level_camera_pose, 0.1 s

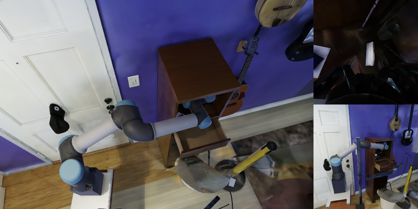R 235 1254 804, -29 83 47, 27 -40 87, 70. Camera 1325, 0 86 51, 100 0 0
R559813451471583547527460587070

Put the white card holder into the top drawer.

R555816456470583547527460588070
